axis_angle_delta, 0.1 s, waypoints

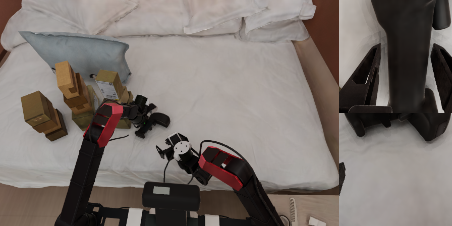R 346 43 111, 72 54 -44, 60 -80 0, 101. L 458 163 24, 23 -20 -95, -62 -78 1, 45. Camera 3 -6 919, 52 6 -85, 8 -100 -2

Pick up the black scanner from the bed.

right position: 0.0 0.0 0.1; rotation: 0.45 -0.71 -0.55 0.2
left position: -0.1 0.1 2.4; rotation: 0.41 0.48 0.78 0.2; gripper: 0.0
